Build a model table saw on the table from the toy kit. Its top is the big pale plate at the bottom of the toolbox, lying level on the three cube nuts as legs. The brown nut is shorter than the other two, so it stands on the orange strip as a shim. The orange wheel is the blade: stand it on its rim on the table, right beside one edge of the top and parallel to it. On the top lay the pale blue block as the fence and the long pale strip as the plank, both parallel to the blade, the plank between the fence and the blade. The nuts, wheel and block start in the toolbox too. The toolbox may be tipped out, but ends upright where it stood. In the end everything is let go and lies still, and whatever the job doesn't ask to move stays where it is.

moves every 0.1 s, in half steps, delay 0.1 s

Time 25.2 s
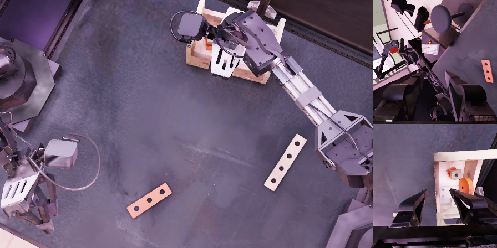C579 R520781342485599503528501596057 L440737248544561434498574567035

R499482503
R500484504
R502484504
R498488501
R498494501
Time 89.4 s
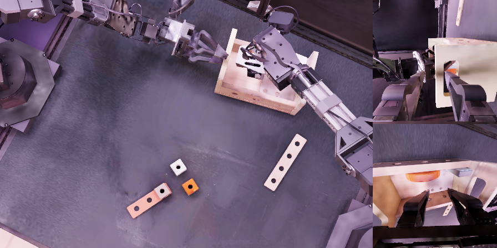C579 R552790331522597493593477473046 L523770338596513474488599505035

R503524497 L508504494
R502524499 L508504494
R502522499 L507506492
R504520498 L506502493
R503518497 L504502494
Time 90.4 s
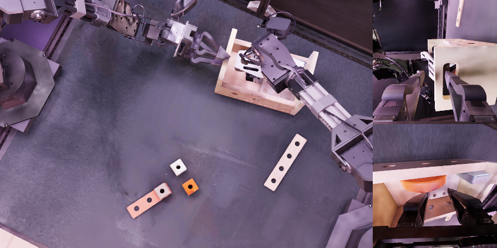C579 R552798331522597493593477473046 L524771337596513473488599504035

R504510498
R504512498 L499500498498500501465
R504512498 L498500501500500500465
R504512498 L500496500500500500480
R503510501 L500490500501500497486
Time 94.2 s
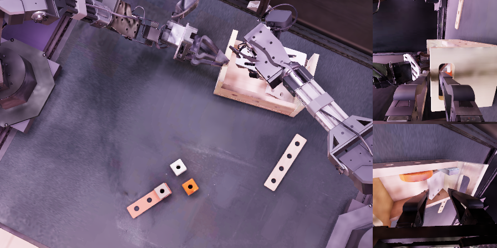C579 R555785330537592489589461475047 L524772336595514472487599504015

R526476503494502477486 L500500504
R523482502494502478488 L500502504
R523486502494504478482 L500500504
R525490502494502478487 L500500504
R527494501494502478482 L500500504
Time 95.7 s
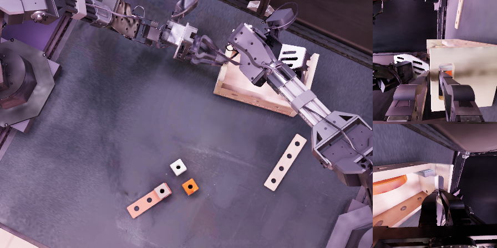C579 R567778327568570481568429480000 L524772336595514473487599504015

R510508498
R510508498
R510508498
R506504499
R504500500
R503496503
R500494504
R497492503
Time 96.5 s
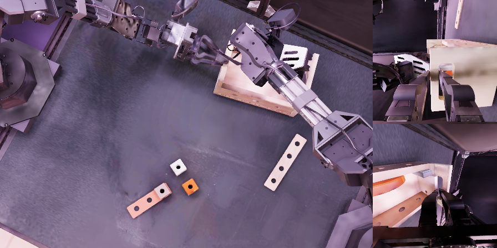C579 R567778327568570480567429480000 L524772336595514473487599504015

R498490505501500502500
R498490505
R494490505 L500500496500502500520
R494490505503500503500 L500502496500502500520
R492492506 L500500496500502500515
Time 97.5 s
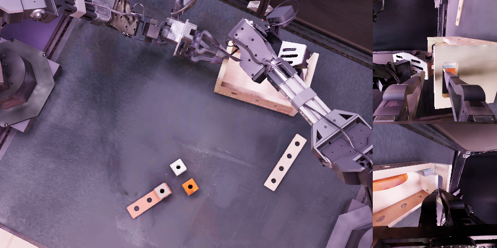C579 R565777328567572480569430479000 L524771338596513474487599504033

R488494503 L500504491
R492494502 L499504494
R494494501 L500504496
R494496501
R496496500
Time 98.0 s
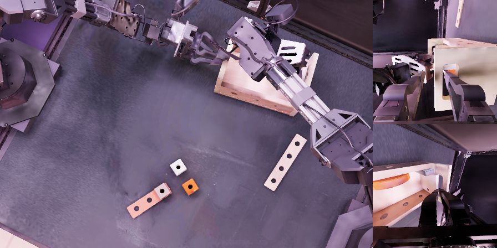C579 R564776329566573480570431479000 L524771337595513473487599504033

hold
hold
L499504503
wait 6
R500504500500500500521
R501508497500502500521
R503512497500502500514
R505514496
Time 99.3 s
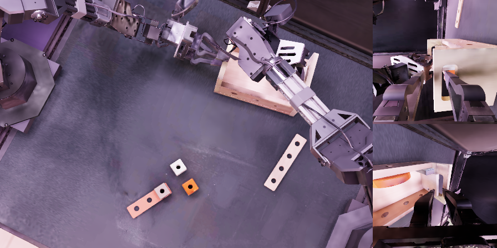C579 R564776329565573480570432479019 L524771337595514473487599504033

R506516493
R506514493
R506514493498504496500
R506514493
R507516492
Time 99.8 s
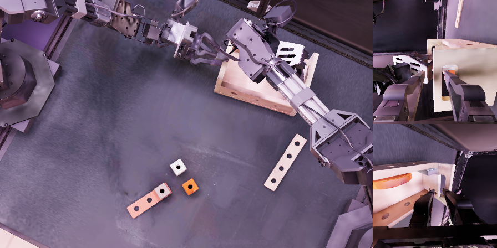C579 R564778328565573481570432479019 L524771337595514473487599504033

R507520492
R507518492
R506518495
R507518497
R507520497499504498500
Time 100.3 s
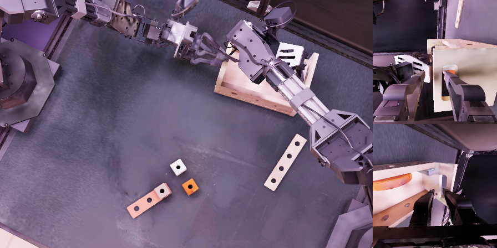C579 R564779328565573480570432479019 L524771337595514473487599504033

R508522498
R508518498
R510516498
R509512496
R507512497
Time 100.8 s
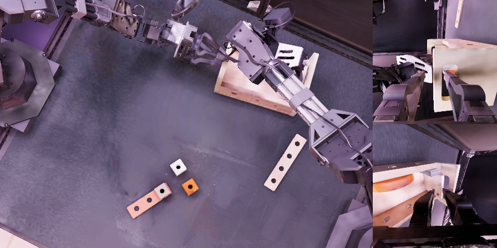C579 R564780328565574481570432478019 L524771337595514473487599504033

R507510497
R509510496
R507510497
R505506497
R505506497
R505506497
R504506498
R504506498
R504506498
R504506498
R499504503501500502500
R494502505
R494502505
R487502506
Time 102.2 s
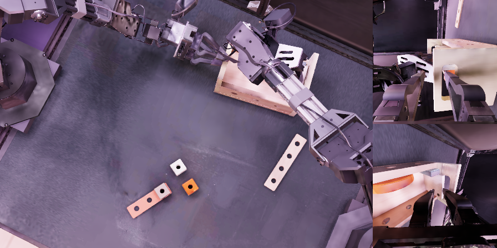C579 R564781328565573480570432478020 L524771337595514473487599504033

R484502508
R485502507
R484502508
R481502507
R483502506
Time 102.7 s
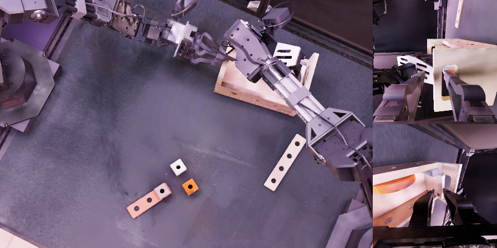C579 R563781329565573479569431477020 L524771337595514473487599504033

R483502506
R481502507
R481504507
R484502503
R484502503503498505500
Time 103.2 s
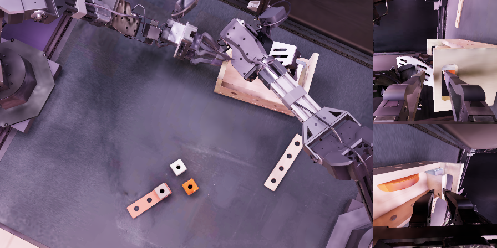C579 R561781329565573479569431477020 L524771337595514473487599504033

R484504503
R480504505503498505500
R481504502503498505500
R486502502
R487502501
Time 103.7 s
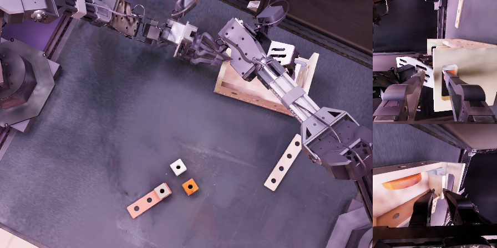C579 R560781330564574480570433476020 L524771337595514473487599504033

R487502501
R487502501
R487496500500498500505
R488488497497498497505
R492488497
R493486499
R495490503
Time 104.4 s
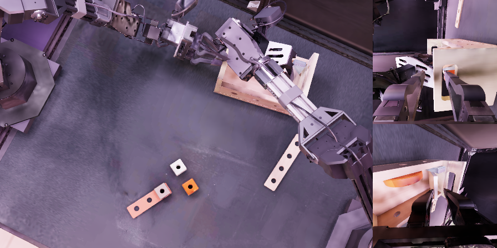C579 R559781329565573478569432477024 L524771337595514473487599504033

R495492503
R496492502
R496492502
R496492502
R499494503
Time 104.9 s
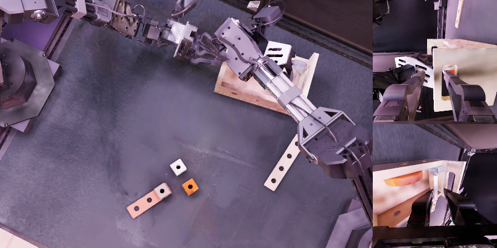C579 R558781329565573479569432478024 L524771337595514473487599504033

R498494501
hold
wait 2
R504500498503500507500 L489498501
R507504497505500515500 L478494504
R511506495507502519500 L468492508
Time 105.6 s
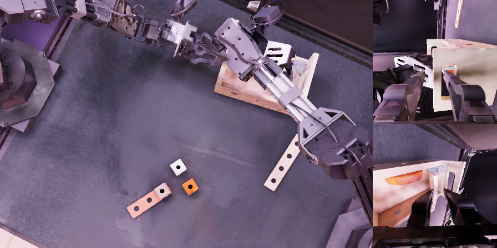C579 R558781329564574480571433478024 L523772337595514473487599504033

R515506495507504519500 L469486510
R520510495508504527500 L481486507
R521512497510504535500 L489490501
R522514496512506541500 L495490498
R521514497512506541500 L495492498
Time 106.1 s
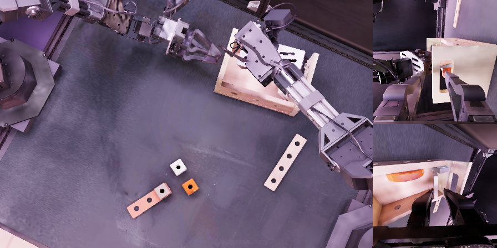C579 R559783329547587486583451475024 L519771339595514473486599504033

R516512497506504528500 L497490497
R512508497501502513500 L497492497
R505506497 L497492499
R500502500501500502500 L497496499
R502502499501502502475
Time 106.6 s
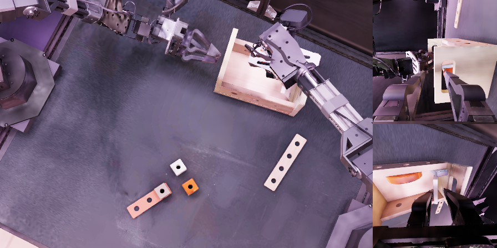C579 R561784329534593489589464471024 L519770338595514473487599504033

R501502497499502503475
R503502497498500501488
R504502498498500501492
R504502498500502500492
R504502498500502500492
R495472498501500502492 L481472469506504499500
R489442496 L462448438511508499500
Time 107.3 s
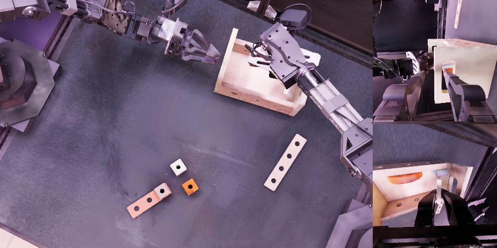C579 R561783329533594489589465471009 L518770338595514473487599505033

R489422501 L453430414514514498500
R490418502 L453426403514516496500
R490418502 L453424407515516493500
R493418503 L454426411514516491500
R494418501 L455424413513518490500
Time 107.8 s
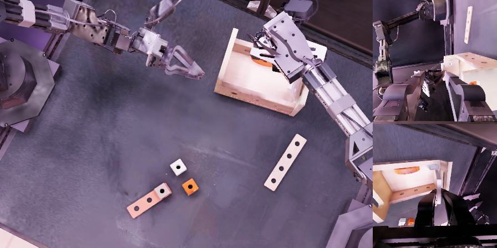C579 R560769329533594489589465471009 L508752322593512466493599516033

R495416503 L455424413512518488500
R495420503 L455422413508518485500
R495422503 L454422411508518485500
R495422503 L454422411506518484500
R494422501 L453422414506520484500
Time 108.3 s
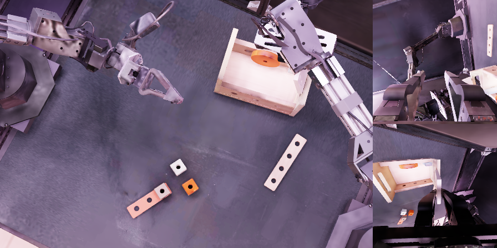C579 R560752329533594489589466471009 L497732303589503455509597524033

R496452500 L471456443503514492500
R494484501 L492484473501506497500
R495504504 L506502493
R495508504 L509504496
R495508504 L508506494
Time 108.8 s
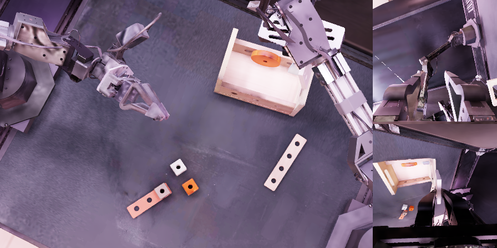C579 R560743329532594490589466470009 L492724295586498449517596524033

R495508503 L507506497
R495506503 L506504495
R496502502 L505502496
L505500496
hold
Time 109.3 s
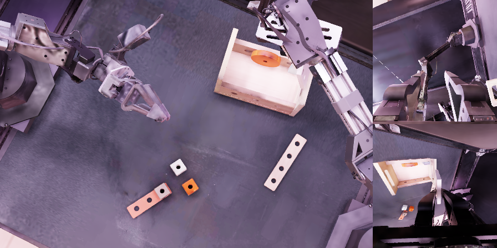C579 R560743329533594490589466471009 L492725295586499449516596524033

hold
hold
hold
L480468472501508493500
L460436443502514486500
L444414422502520481500
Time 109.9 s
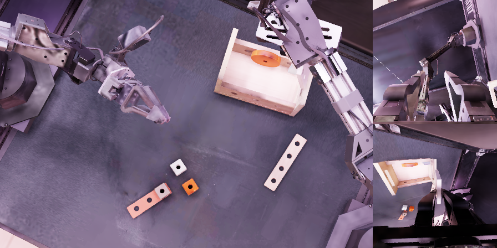C579 R560743329533594490589466471009 L491722292585497447518595525033

L441410420501522482500
L440414422499522483500
L438414423497522484500
L434416425495522485500
L432416426494522487500
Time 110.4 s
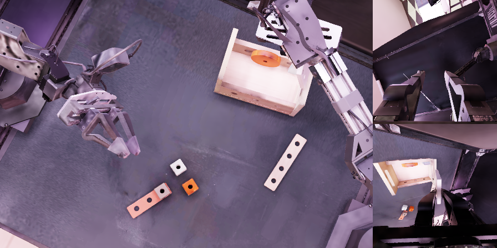C579 R560743329533594490589466471009 L478704274573487433535591520033

L457446454497514493500
L483474482498506496500
L501492502
L502496504
L503498503
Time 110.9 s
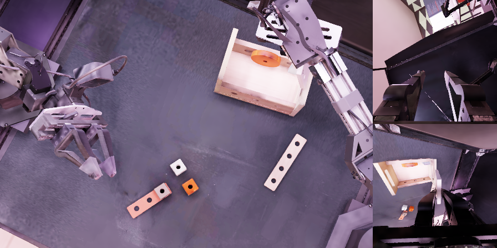C579 R560743329533594490589466471009 L470695266567482428541590516033

L503498503
L502498504
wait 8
R497504497498502501492
R488514492498504505492
R474528486495508509492
R459544473491512513492
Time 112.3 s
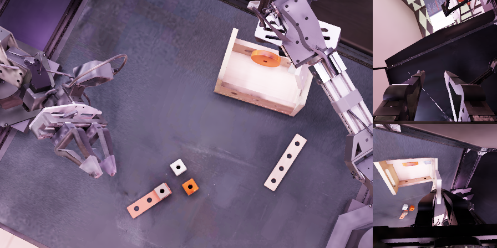C579 R558745329531594489590467470009 L470695266567482428541590515033

R444556460486518517492
R431568446481524520492
R420572433478530524492
R415576421472538524492
R407574409467546524492
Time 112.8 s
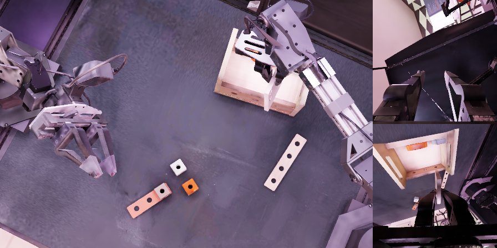C579 R544758319513596474587476457009 L470695266567482428541590515033

R403566400462554522492
R401556392456560518492
R401546387451566514492
R404536388446572507492
R410526392441576501492
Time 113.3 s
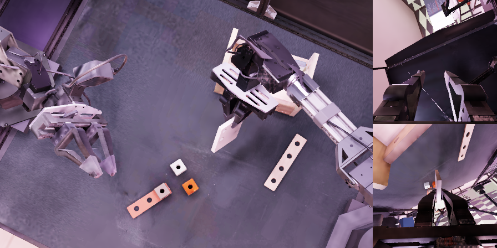C579 R522772299482583447564469430009 L470695266567482428541590515033

R415516403437578496492
R423510415436580490492
R431508428436580486492
R442506441436576481492
R452506454438572480492
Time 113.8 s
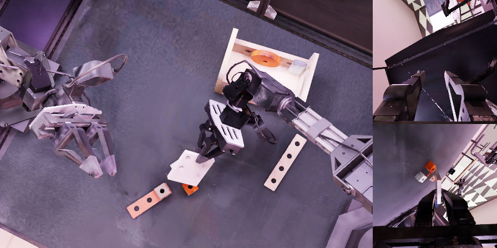C579 R505778281450558435514432428009 L470695266567482428541590515033

R461508463439566478492
R469508472445560477492
R477510480450552479492
R486510484459544484492
R493506490467534487492
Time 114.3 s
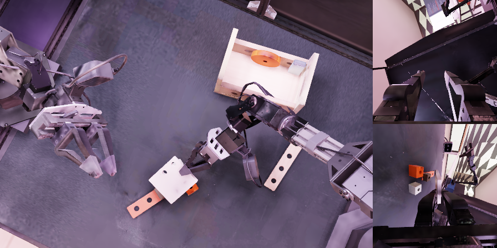C579 R497782275430543443475410463009 L470695266567482428541590515033

R498502492478522490492
R499496494487512495492
R501494493493506499492
R501494493493504499492
R503494492494504501492
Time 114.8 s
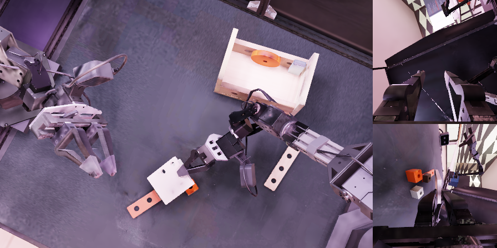C579 R496784274426541447468409475009 L470695266567482428541590515033

R504494494496504500492
R502494495
R501496497
hold
hold
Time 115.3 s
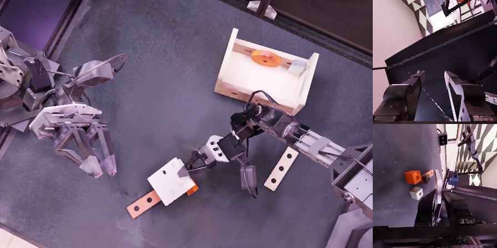C579 R497783273425540448467408478009 L470695266567482428541590515033

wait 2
R500512500
R500524500498500501492
R502536499
R503538497
R504532498
R504530498
